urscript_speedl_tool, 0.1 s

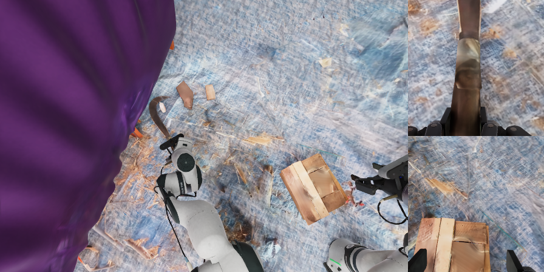R 570 857 114, -20 86 46, 90 -2 43, 89. L -133 1225 257, -20 93 31, 85 0 53, 35. Camera 1258, 0 96 27, 100 0 0

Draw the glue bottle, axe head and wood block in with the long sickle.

speedl(in_tool([0.000, 0.000, 0.000, 0.00, 0.00, 0.00]), a=5) # right
rq_move(0) # right
speedl(in_tool([-0.046, 0.002, -0.015, -0.02, -0.05, 0.04]), a=5) # left
rq_move(254) # left
